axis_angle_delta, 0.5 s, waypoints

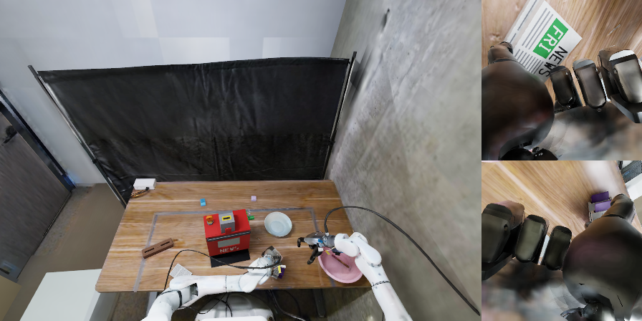R 382 -368 198, -26 30 -92, -96 -18 21, 85, tips -8 -110 247, -8 -211 247, 13 -140 144, 30 -147 140, 45 -146 122. L 385 -210 66, 5 13 -99, 90 -43 -1, 66, tips -48 121 241, -49 199 242, -17 145 148, 0 151 137, 18 158 128. Camera -85 -9 1340, 71 -4 -71, -5 -100 1

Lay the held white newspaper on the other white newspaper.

right position: 0.2 0.1 0.1; rotation: 0.91 -0.37 0.18 0.6; gripper: 8.7; thumb: 0.0 0.0 0.0; index: 0.0 0.0 0.0
left position: 0.1 0.2 -2.3; rotation: 0.96 -0.19 0.18 0.4; gripper: 2.2
